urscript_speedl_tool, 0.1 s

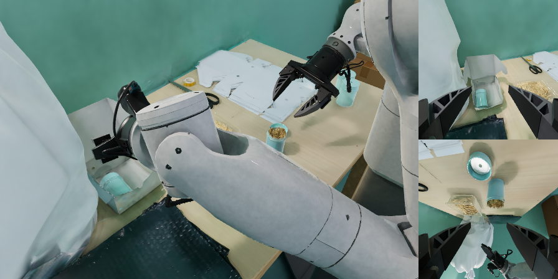R 191 482 650, -68 56 -46, 60 8 -79, 71. L -141 394 438, -44 57 69, 84 0 54, 80. Camera 616, 0 68 73, 100 0 0

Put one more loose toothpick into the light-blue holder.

speedl(in_tool([0.000, 0.005, -0.009, 0.00, 0.00, 0.00]), a=5) # right
rq_move(0) # right
speedl(in_tool([0.000, 0.000, 0.000, 0.00, 0.00, 0.00]), a=5) # left
rq_move(0) # left
